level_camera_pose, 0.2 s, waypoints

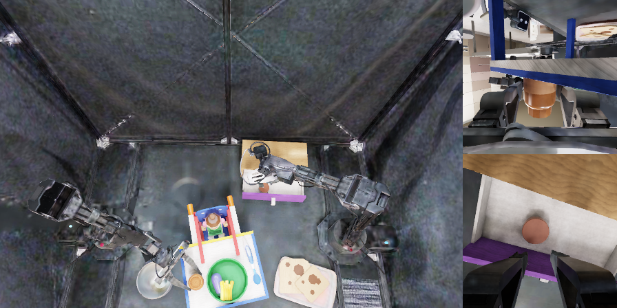R 143 1154 422, 6 100 4, 96 -7 26, 24. L -126 1080 56, 79 21 -58, 59 1 81, 51. Camera 1260, 0 90 43, 100 0 0
R536789355506600504596493526024 L468770264579521442559501581051

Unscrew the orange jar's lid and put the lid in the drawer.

R533779345508596525599490510003 L468770264580522444558501582011
